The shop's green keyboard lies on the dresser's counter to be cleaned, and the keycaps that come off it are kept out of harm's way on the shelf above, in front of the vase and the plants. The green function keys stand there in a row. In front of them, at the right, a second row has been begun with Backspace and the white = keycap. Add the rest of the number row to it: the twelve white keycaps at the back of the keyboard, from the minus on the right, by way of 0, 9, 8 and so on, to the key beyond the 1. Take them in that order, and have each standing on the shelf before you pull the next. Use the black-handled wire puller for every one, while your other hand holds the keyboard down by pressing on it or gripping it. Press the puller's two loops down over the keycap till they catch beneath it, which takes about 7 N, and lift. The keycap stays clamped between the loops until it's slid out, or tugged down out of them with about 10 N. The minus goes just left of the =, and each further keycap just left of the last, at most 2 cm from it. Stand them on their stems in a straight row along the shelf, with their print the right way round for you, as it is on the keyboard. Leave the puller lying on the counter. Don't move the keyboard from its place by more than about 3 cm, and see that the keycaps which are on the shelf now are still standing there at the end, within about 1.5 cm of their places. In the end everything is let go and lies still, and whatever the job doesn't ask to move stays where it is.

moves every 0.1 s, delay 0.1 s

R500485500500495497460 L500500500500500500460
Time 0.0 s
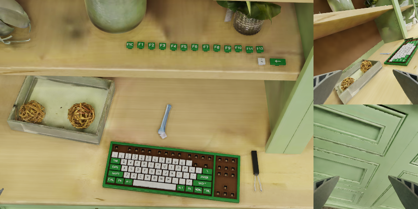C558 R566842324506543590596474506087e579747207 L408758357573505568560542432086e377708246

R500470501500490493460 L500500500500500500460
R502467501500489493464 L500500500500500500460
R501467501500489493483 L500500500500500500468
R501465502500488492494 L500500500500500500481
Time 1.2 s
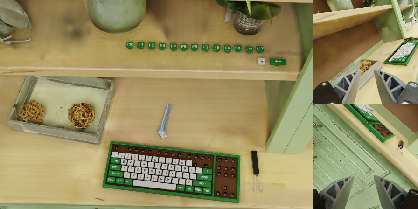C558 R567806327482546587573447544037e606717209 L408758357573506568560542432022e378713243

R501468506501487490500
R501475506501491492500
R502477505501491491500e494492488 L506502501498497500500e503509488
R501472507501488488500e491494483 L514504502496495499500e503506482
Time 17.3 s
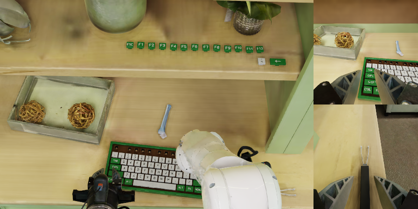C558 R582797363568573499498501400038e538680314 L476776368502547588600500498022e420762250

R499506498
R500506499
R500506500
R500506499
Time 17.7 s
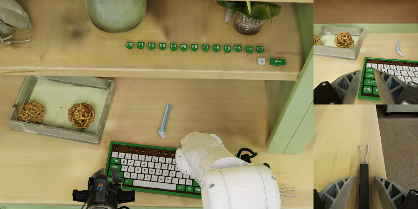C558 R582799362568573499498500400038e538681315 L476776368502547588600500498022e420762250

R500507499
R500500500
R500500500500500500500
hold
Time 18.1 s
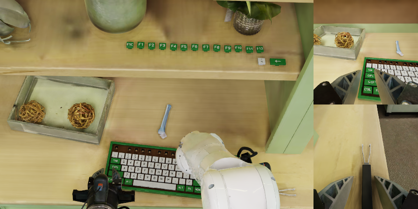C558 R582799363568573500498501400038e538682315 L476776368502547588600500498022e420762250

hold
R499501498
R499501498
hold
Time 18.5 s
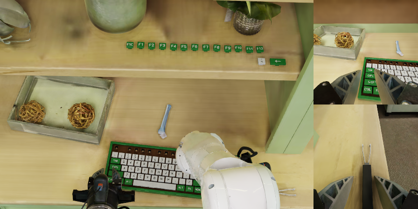C558 R582799363568573500498501400038e538682315 L476776368502547588600500498022e420762250

hold
hold
R500500500500500500462
R500500500500500500462
R500491500500500500477
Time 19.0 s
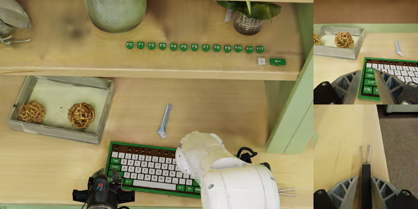C558 R582799363568573500498501400019e538681314 L476776368502547588600500498022e420762250

R500482500500500500487
R497471503500500503487
R494465504501500506487
R489466507502501511490
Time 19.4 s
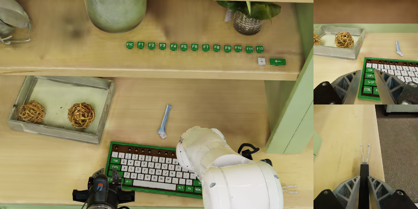C558 R581792363566575499498501400014e539675313 L476776368502547588600500498022e420762250

R484472507502501516490
R482476508502501518490
R482477508501502518490
R481478508501502518490
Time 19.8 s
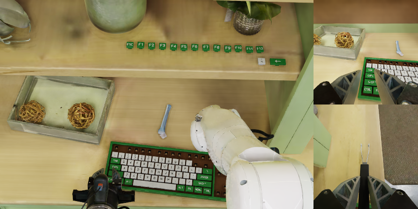C558 R574782365548588500497501400014e547661308 L476776368502547588600500498022e420762250

R481478509502502519490 Le497498505
R481478509502501519490 Le496498505
R482478510502501518490e522488489
R481481510502502518490e521492491
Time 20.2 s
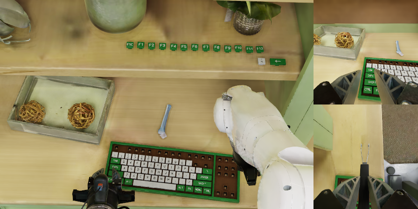C558 R565774368523597500495501400014e558655304 L476776368502547588600500498022e419762251

R483482510502502518490
R482486509502502518490
R480488510502501518490
R479492510502501518490 L510502501
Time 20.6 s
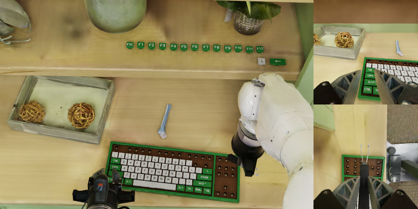C558 R557768371497600502493502400014e566655301 L476776368502547588600500498022e419762251

R480495510502502518490 L519504502500502500500
R480498508501501517490 L531507502500504500500
R481500508501501516490 L535508502500504500500
R487501506501501512490 L529506501500504499500
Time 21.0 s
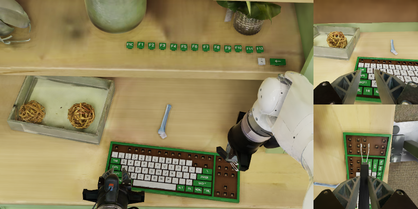C558 R548767375472596504491502400014e574659301 L484778369504547588600501495022e423763254

R488501505500501512490 L528506502500503499500
R484501507501501514490 L532508502500503500500
R488502506501501511490 L530506501500504499500
R488502506500501511490 L529506502500504499500
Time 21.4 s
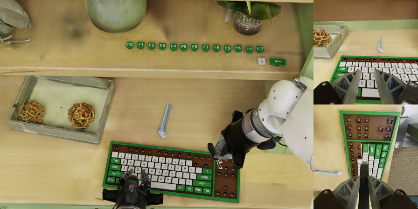C558 R541767377455589506490501401014e579665302 L496781369509547588600500490022e429764257

R483501507501501514490 L532507503500504500500
R488503506501501511490 L529506501500503500500
R489503505500501511490 L529505501500503499500
R485500507501501513490 L534507502500504499500
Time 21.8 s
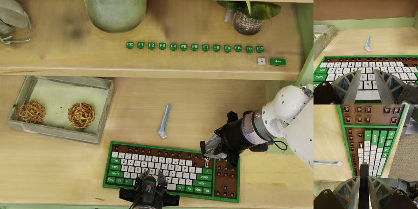C558 R535768379441580507489500401014e582672303 L507784370513547587599500486022e434765260

R490502505501501510490 L529506501500504500500
R495502503500501507490 L525506501
R496500503500501505490 L523506502500502500500
R497501503501500504490 L522506502
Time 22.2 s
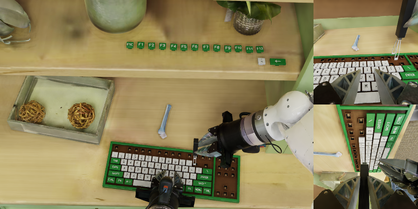C558 R530768380431572508488499401014e583678305 L518787371516547587598500482022e440765263

R498499503501500503490 L517505502500502499500
R500500502e496500502 L513503501
Re496498502 L510503501
R503500500 L509503501
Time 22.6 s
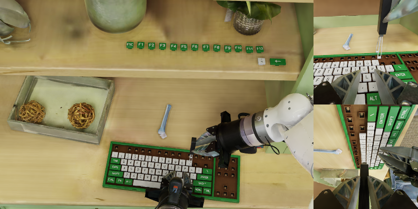C558 R529769381428569508488499401014e583679305 L523789371518547587598499480022e444765265

R502499501 L509503501
L508503501
L508503501
L507503501
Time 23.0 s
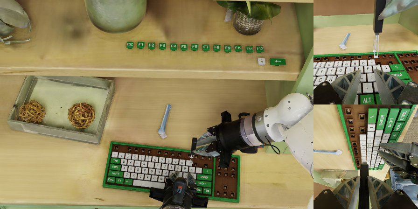C558 R529769381429569508488500401014e582679305 L526790372518547587598499480022e446765266

L507502501
L505501500
L503500499
L502500500
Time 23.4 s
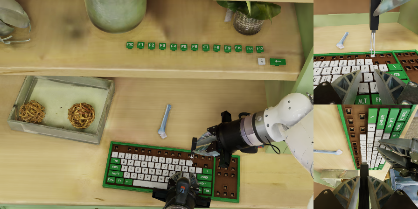C558 R529769381429569509488500401014e582679305 L527791372518547587598499480022e447765266

L502500500
L502500500
L502499500
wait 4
R498505501500501501490 L501502499500500500510
R496511503501501501490 L502503499500500501510
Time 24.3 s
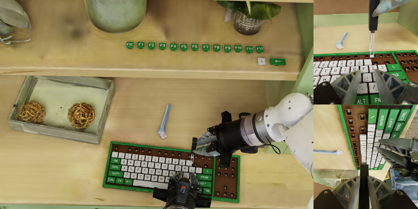C558 R529769381428569509488500401014e582679306 L528791372518547587598499480024e447765266

R497513502 L502504499500500501505
R498510500 L501504499
R499507500 L499504500
R499505500 L499505500
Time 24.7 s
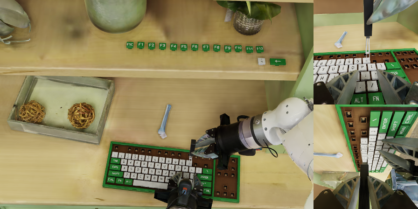C558 R529773382428569510487500401014e582682306 L528792372518547587598500480031e448765266

R499504501 L499506500
R499505501 L499507500
R498506500e493501504 L499507499
R498508500e492501504 L499506499
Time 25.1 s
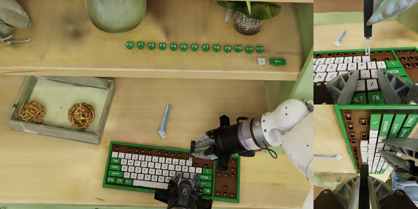C558 R528774382428568510487501401014e581683307 L529794372518546587598499480031e448765266

R502510499 L499504499
R502509500 L499504499
R501509499 L498504499
R500509498 L498504499
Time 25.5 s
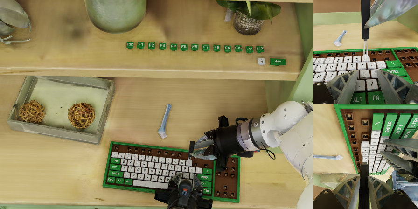C558 R528776383428568510487501401014e579683308 L529794372518546587598499480031e448765266

R500506498 L499503499
R500503500 L499503499
R500499499 L499503499
R500496499 L499503499
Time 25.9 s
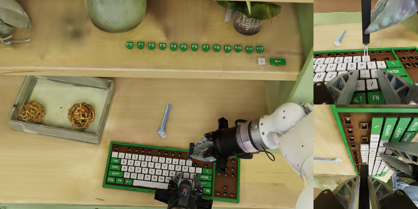C558 R528778382428569510487501401014e579684308 L529794372518546587598499480031e448765266

R500492500 L499503499
R501490500e496490500 L499503499
R501484500e497487499 L499503499
R501484498 L499502499
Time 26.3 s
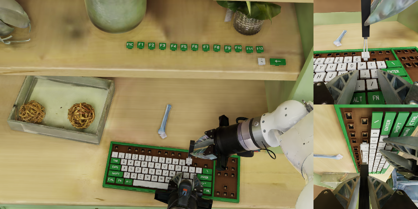C558 R528774382428568510487501401014e579682308 L529794372518546587598499480031e448765266

R500482499 L499498501502499500500
R501482500 L500495503504499499500
R501486499 L500491504506498499500
R500490499 L501487505508498499500
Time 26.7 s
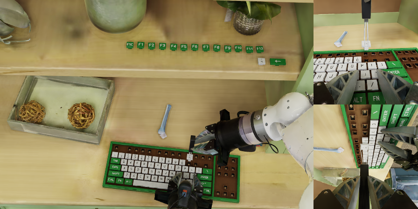C558 R528767382428569510487501401014e579677307 L529794373517543589598499481031e448765266

R501496499 L502486506508498499500
L503486507508498499500
R501501499 L504485509508498498500
R501501499 L504485510508498498500
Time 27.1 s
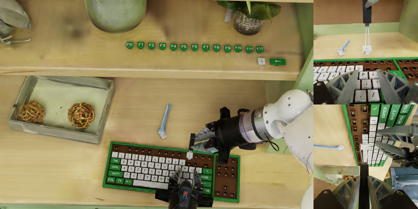C558 R528765382428569510487501401014e579675306 L529790375515533593599500484031e448765266

R501501499 L503487510508498499500
L504489509507499499500
L503490508505499499500
L503491506503499499500
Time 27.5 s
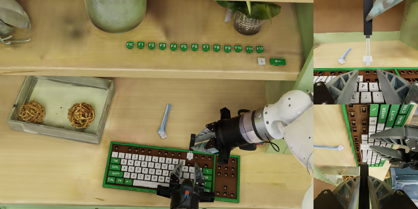C558 R528765382428569510487501401014e579675306 L529787378513525596599500486031e450764268

L504490506504499499500
L503490506505499499500
L503491506504499499500
Re495498502 L503491506504499499500
